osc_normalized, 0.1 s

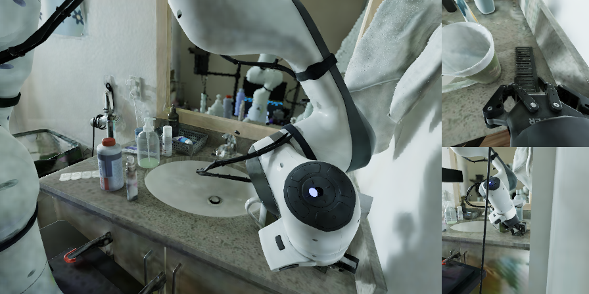R 391 -390 21, 63 -7 -78, -9 -100 2, 59. Camera -48 -370 409, 81 45 -39, 52 -85 10

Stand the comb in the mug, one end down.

[-0.026, -0.009, 0.029, -0.008, 0.030, 0.026, 0.56]
